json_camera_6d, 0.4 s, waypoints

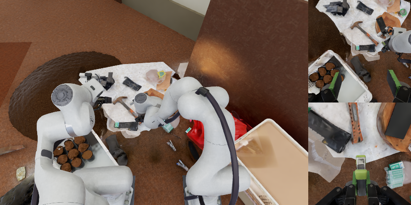R -70 121 1352, 0 42 91, 81 -53 24, 16. L -268 -7 919, 4 4 100, 100 0 -4, 88. Camera 1369, -2 -52 -86
{"right": {"position": [-0.070, 0.121, 1.352], "rotation": [-0.583, -0.736, 0.344, 0.812, -0.531, 0.242], "gripper": 0.016}, "left": {"position": [-0.268, -0.007, 0.919], "rotation": [-0.001, -0.999, 0.039, 0.999, -0.002, -0.037], "gripper": 0.088}}

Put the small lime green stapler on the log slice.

{"right": {"position": [-0.030, -0.008, 1.440], "rotation": [-0.412, -0.827, 0.384, 0.911, -0.380, 0.160], "gripper": 0.000}, "left": {"position": [-0.268, -0.007, 0.919], "rotation": [-0.001, -0.999, 0.039, 0.999, -0.002, -0.037], "gripper": 0.088}}
